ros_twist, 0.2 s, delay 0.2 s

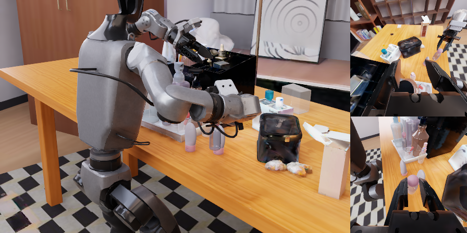R 169 -212 128, 27 83 -49, 95 -31 1, 23. L 278 -43 252, 28 -85 -45, -96 -28 -8, 50. Camera -593 -972 530, 59 73 -35, 78 -63 1

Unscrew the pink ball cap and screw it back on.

right_twist: {linear: {x: -0.004, y: -0.005, z: -0.030}, angular: {x: 0.00, y: 0.01, z: 0.00}}
right_gripper: {position: 0.011}
left_twist: {linear: {x: 0.000, y: 0.000, z: 0.000}, angular: {x: 0.00, y: 0.00, z: 0.00}}
left_gripper: {position: 0.050}
